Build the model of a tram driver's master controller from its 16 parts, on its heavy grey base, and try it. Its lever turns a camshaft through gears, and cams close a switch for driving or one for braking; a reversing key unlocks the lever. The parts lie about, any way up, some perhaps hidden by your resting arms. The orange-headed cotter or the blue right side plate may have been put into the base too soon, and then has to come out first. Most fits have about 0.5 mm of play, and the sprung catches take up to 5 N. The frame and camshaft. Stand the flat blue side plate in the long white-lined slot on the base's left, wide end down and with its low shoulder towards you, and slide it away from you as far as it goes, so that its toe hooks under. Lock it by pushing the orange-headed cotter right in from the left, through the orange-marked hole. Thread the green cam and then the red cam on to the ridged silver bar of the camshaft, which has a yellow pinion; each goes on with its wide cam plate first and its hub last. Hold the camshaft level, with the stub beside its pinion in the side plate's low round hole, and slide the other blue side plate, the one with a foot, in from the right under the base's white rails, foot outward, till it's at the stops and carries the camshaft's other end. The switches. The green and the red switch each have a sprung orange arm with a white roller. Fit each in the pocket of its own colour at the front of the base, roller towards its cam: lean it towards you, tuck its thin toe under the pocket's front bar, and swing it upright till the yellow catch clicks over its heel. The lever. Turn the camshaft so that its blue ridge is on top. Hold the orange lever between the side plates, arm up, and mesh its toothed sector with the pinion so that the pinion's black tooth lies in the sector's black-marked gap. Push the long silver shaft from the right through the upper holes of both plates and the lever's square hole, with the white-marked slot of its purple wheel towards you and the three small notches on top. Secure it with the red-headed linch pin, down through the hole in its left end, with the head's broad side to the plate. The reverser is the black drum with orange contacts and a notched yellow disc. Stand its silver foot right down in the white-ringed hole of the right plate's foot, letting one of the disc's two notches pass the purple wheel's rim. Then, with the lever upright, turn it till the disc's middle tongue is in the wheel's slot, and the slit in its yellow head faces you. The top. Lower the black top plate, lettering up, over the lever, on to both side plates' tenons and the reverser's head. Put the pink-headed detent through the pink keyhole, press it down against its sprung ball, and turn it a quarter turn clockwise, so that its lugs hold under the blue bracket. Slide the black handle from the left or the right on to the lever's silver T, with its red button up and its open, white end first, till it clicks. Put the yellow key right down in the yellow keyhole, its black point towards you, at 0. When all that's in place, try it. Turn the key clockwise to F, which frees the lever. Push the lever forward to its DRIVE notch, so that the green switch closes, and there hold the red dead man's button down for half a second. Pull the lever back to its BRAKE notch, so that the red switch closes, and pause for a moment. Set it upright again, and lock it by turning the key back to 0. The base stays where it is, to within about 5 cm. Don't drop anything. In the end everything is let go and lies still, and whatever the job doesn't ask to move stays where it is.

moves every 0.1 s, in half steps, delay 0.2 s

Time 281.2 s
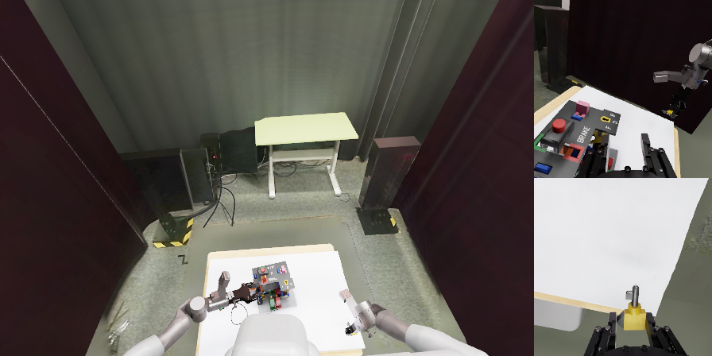C545 R583824318496600501595503531035e623704273 L480773351593518532536476410038e371733268

R418438547522462514490 L465438524553504534500
R418440547522462514490 L479444528550504530500
R419442550522462514490 L489452530550504530500
R415444550521462516490 L506472527536502522500
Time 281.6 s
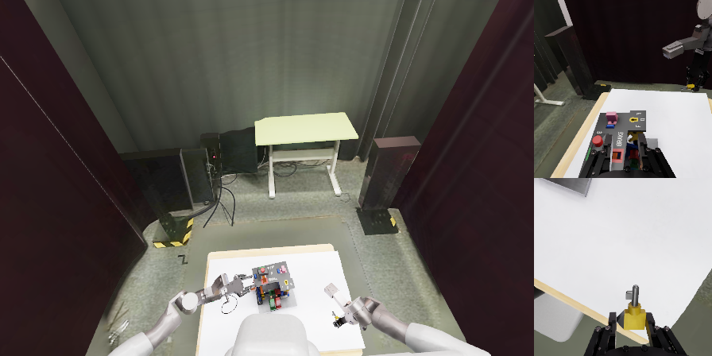C545 R566812327484598513583506556035e624702272 L473762355589527538534518408031e367724267

R412444551521462516490 L519486521525502513500
R412446551524462515490 L515496511513502506500
R412446551524462515490 L505498504
R410444550521462516490
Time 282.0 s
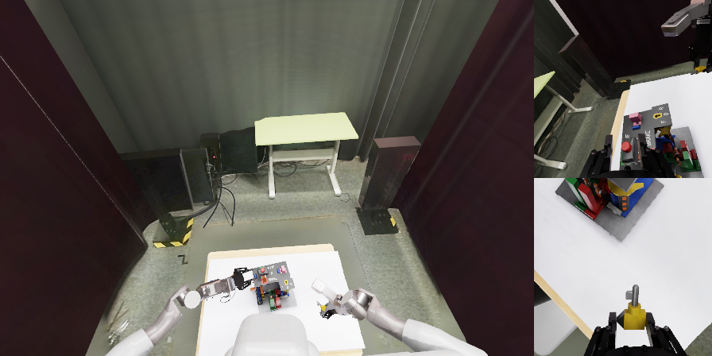C545 R550801337470593521563503577035e623706274 L474757360586529542527544414031e367723268

R411444553521464516490
R411446555523464517490
R411446553523464517490
R414446552522464514490
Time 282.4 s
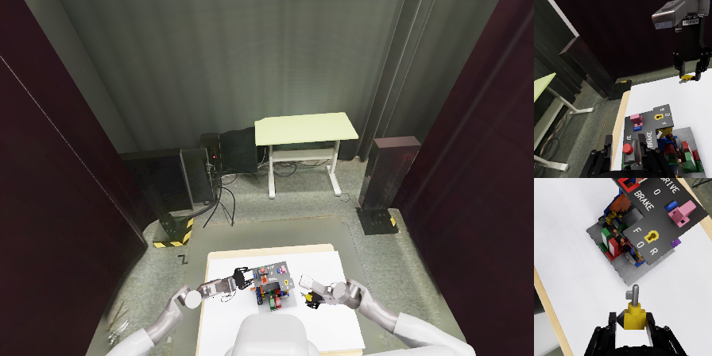C545 R532791346454586524540496592035e621714279 L474757360586529543527545415031e367724268

R414448552522462514490e468560549
R412448551523460517490e462558553
R412448551523462517490
R415450550523462517490
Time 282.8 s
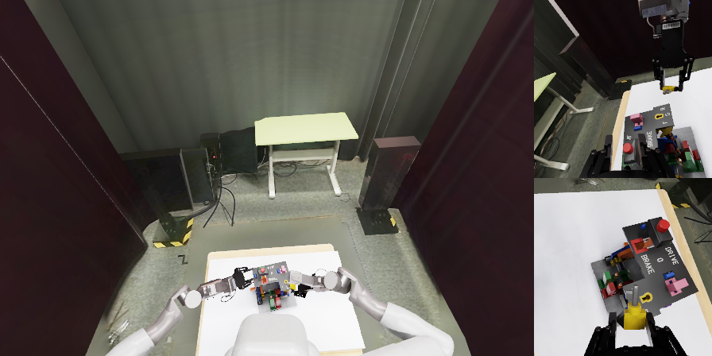C545 R515781355439577521514484598035e616724289 L474757360586529543527545415031e367724268

R415450550523460517490
R423456547521462516490
R426458544524462515490
R449470532519468512490
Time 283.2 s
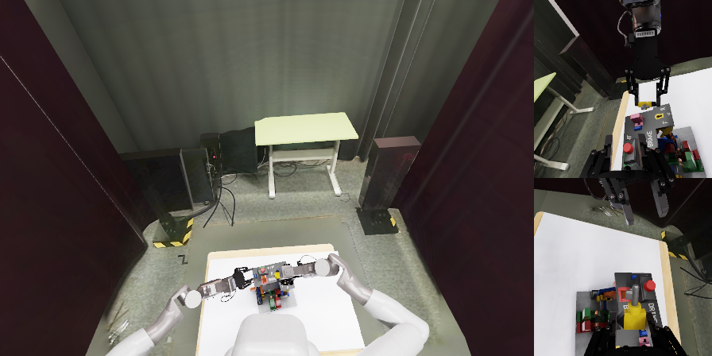C545 R498772364426566513489469594035e607732300 L474757360586529543527545415031e367724268

R466480522513474510490
R487492514509488504490
R497496507
hold
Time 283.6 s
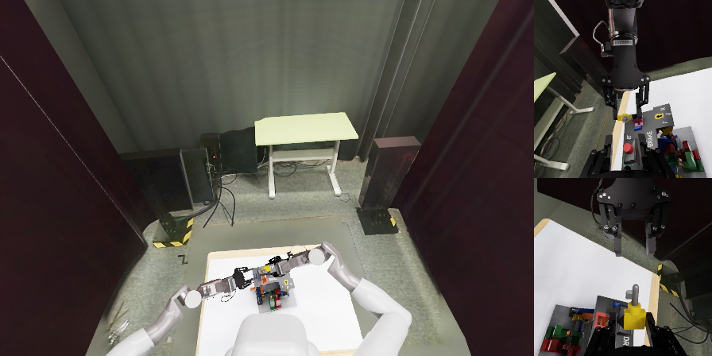C545 R488767369419558504473456586035e599735309 L474757360586529543527545415031e367724269

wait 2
L518508510
L532516516
L529510513
L524506510
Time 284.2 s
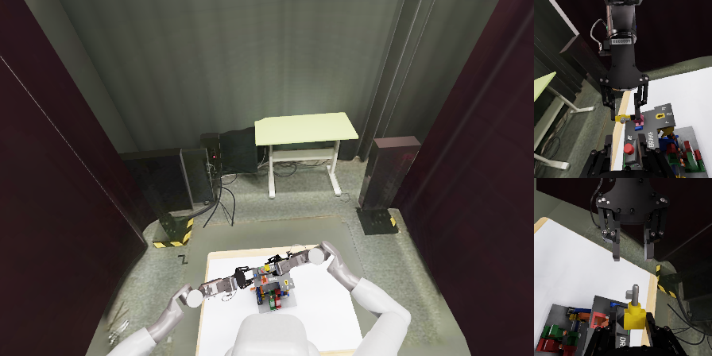C545 R488767370419558504472455585035e599735309 L475758361585530543527545415031e367725269

L521506511
L522508510
L518506508
L515504506
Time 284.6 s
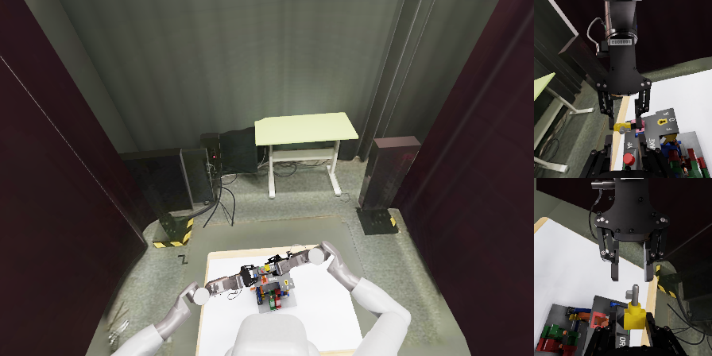C545 R488767370419558504472455585035e599735309 L481760364585530543527545415031e371731274

L513502506
L513504506
L514504504
L511504505
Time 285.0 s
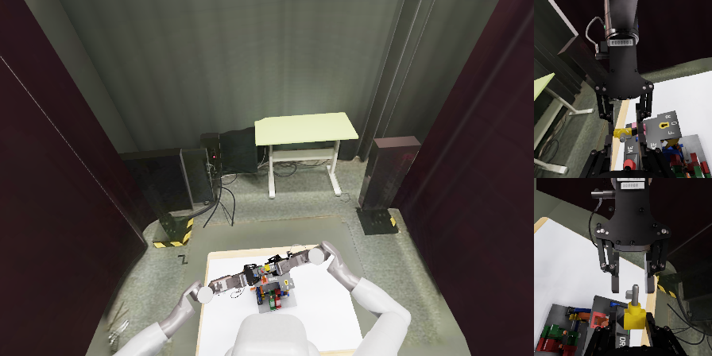C545 R488767370419558504472455585035e599735309 L484761365585529543527545415031e373734276

L507502503498500499469
L502500501498500499469
L501500498500500500482
L501500498500500500487
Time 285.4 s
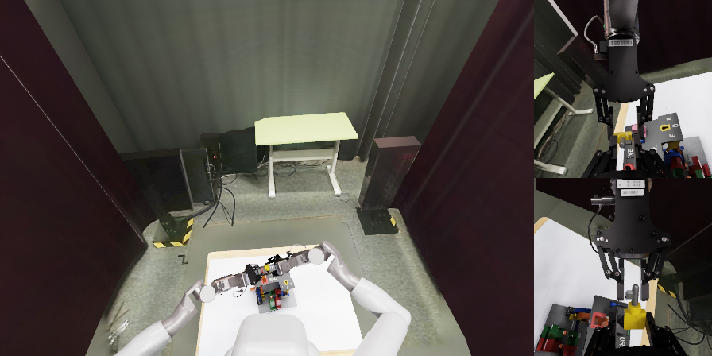C545 R488767370419558504472455585035e599735309 L485761366585530543527545415017e374736277

L501500498500500500487
L501500498500500500487
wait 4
R500500500498500499514
R500500500500500500509
R500500500500500500507
hold
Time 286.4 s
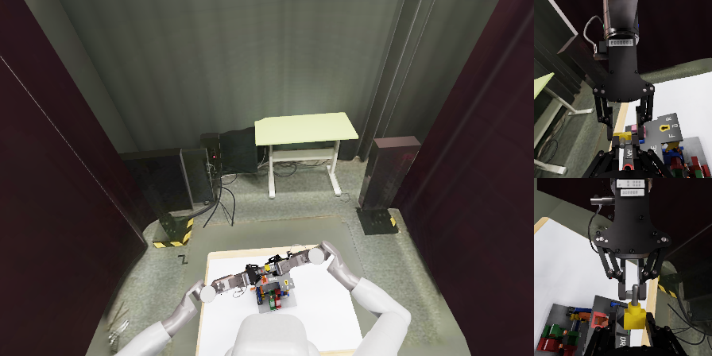C545 R488767370419558504472456585039e599735309 L486761366585530543527544415014e374736277

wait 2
R512492498
R522484499
R537474501
R543468501
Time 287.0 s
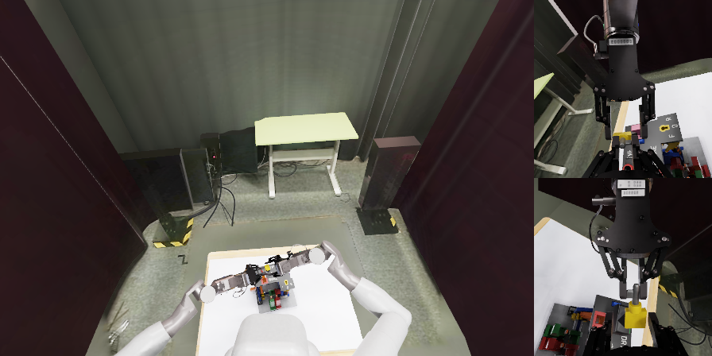C545 R489766369419559503472456585043e600734309 L486761366585530543527545415014e374736277

R542466503499502502500
R539468502497502503500
R535478504479508508500 L501498503494498489490
R534486508463514515500 L503496503486494477490
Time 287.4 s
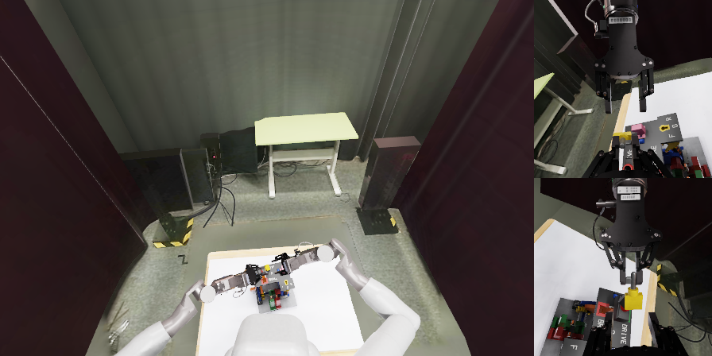C545 R497761369419558503473457586043e604731306 L486761366585530543527545415014e374736277

R537498514448518519500 L503496508476488461490
R537504516438520523500 L507498509470486450490
R533510519435522524504 L508506512466486444490
R530514517435522524500 L510508513465484441490
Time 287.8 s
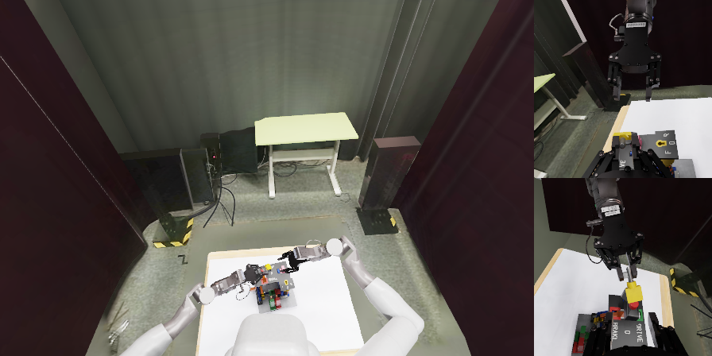C545 R504758369412548495484482597043e605731305 L487760367588516545540527412014e376739275

R527516518433520523505e492510503 L509508515463484440490
R522516519433520523500e492510503 L510508513463484440490
R520518520434520521500 L510510513465484441490
R519516517435520524500 L510510511465484441490
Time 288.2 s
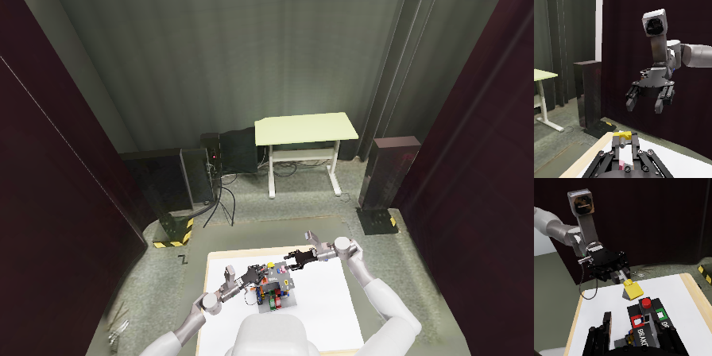C545 R509759372404527490498528596048e603734304 L488760370584491553551484416014e382749272

R515520515434520526500 L511510514464486438490e567560466
R513520516434520526500 L511510514464486438490e574558465
R504518517436520522500 L507510514464484438490
R497516516438520521500 L508508512465484441490
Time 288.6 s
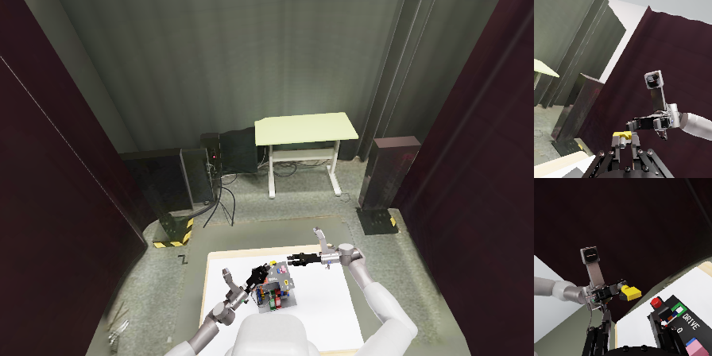C545 R512761376400505496501569572048e601739303 L490762372570473566543442431014e394760267

R488510508453514517500 L509508510466484442490
R481508503467508512500 L509506510467486444490
R487500501484504506500 L506506507475490457490
R496500498 L500502504483492469490
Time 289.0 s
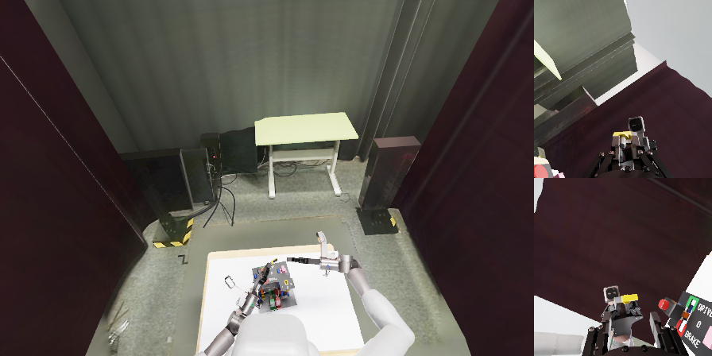C545 R511764379401493509497591541048e599743300 L492764375549466581519414453014e408768260

L498500504491494485490
L499498502498498495490
L497496501
hold
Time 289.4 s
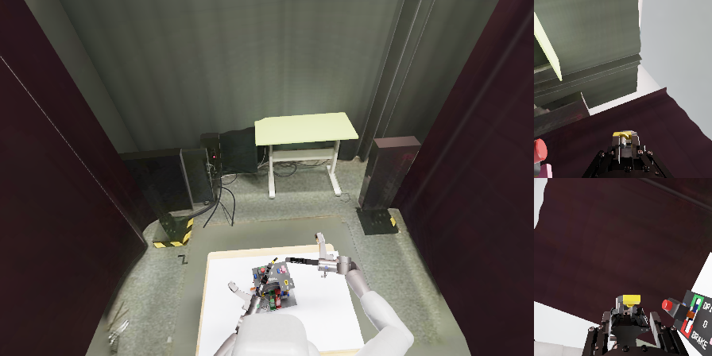C545 R510764379401492510496593536048e599745299 L493765375539467586505407463014e415771257

hold
hold
R477498503501502503500
R461496505
R463496499
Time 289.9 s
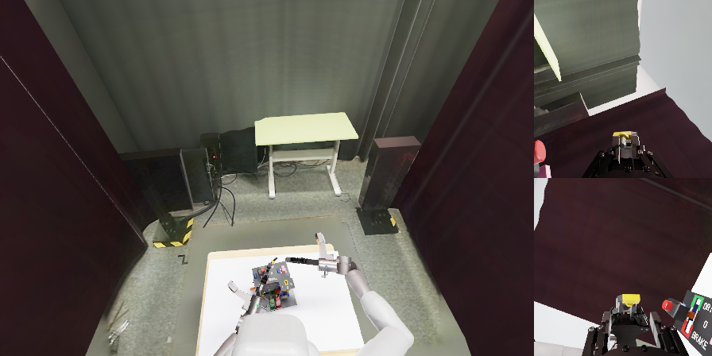C545 R510764379401492511496593537048e599745299 L492764376539467586504407463014e415771257

R471496501
R473496501
R471494501
R478496501
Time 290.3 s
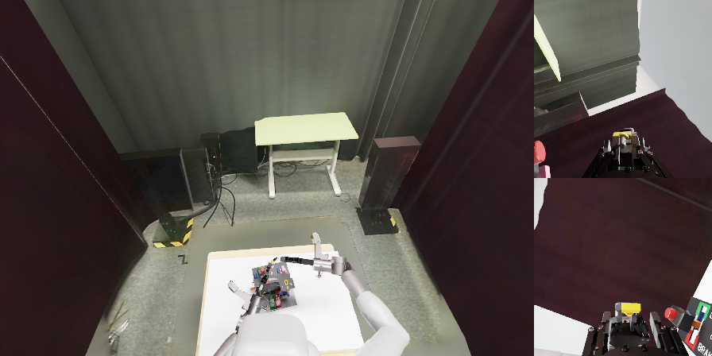C545 R504764380401491511496593537048e596747300 L492764376539467586504407463014e415771257

R482496501
R484496502
R483494504
R483494504
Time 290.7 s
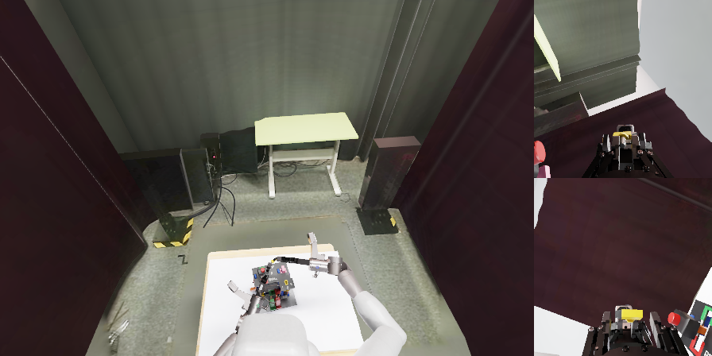C545 R500763380401491511496593537048e595748300 L492764376539467586504407463014e415771257

R484494502
R491496500502500501460
R496496500502500501460
R497498501500500500464
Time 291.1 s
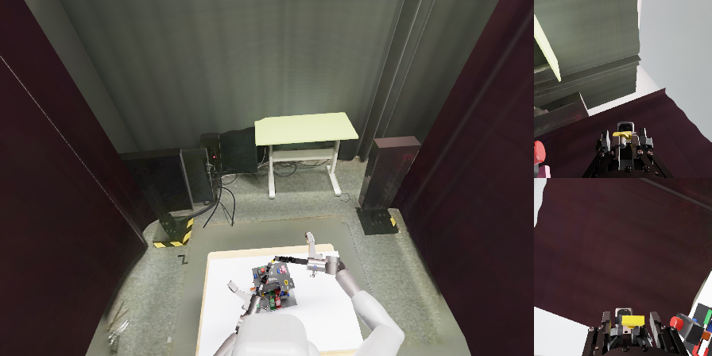C545 R497763380401491511496593537043e594748301 L492764376539467586504407463014e415771257

R497500501500500500466
R497500501500500500466
R497500501500500500466
hold
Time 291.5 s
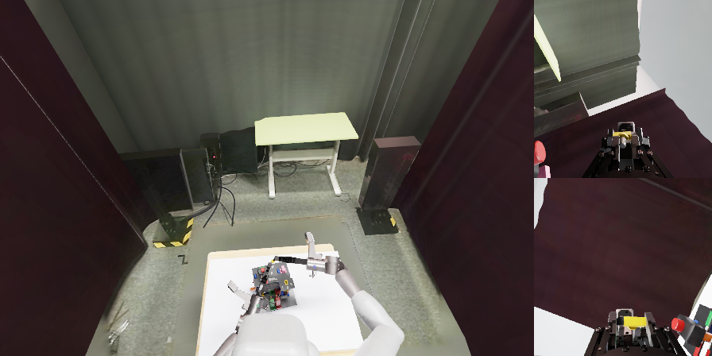C545 R497763380401490511495593537035e594748301 L492764376538467586504407463014e415771257

hold
hold
hold
L503500499500500500514
L503500499500500500508
L503500499500500500506
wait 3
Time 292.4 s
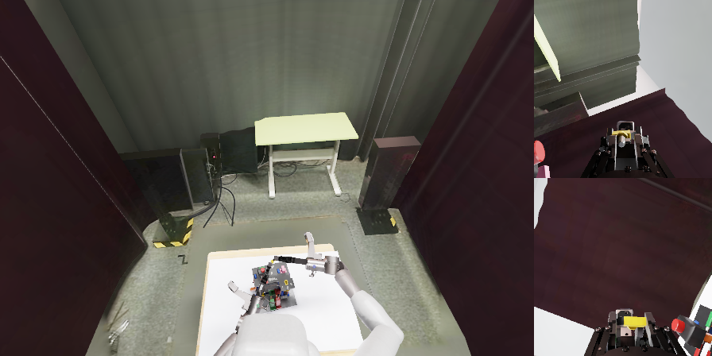C545 R497763380401490511495593537035e593749301 L492764376538467586504407462022e415771257

L493506491
L485510478
L478516464
L477518457
L476520455498500504500
L478520456498502506500
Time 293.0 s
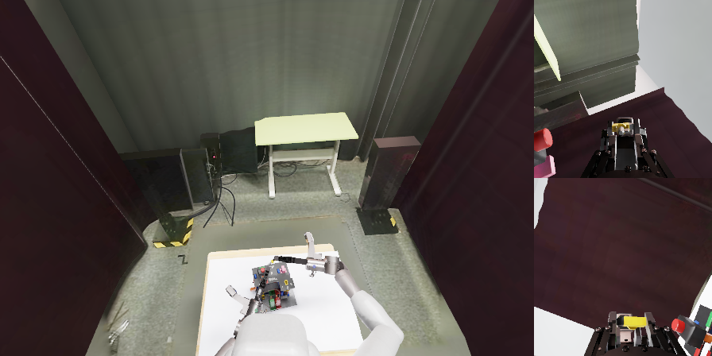C545 R497763380401490511495593537035e593749301 L490766370539466586504408462022e412770253

R503498497509494493490 L488526453498508525500
R505498493518490488490 L497534453497512542500
R512502492534482482490 L509538458497518553500
R515512485543476475490 L521542461496522559500
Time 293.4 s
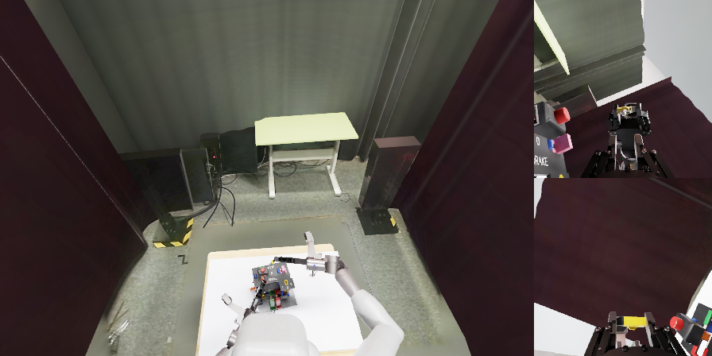C545 R497763379401493508497591541035e594747302 L487771361546473585514408463022e404766248

R519516486550474471490 L526540470498522560500e452470514
R521518483552472470490 L528540475498522560500e465478520
R522524484551472468490 L530542482496520559500
R523526482550472470490 L533538484498522560500
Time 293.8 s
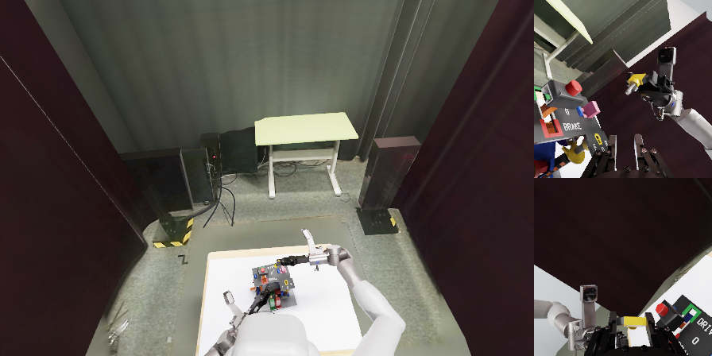C545 R500765376401508493502577564035e595742308 L491780354562496578543418462022e393759249

R520528478550472471490 L537538485498522560500
R519532478550472470490 L535540489498522560500
R519536478550472470490 L537542490499522558500
R518536479550470471490 L537544494499522558500
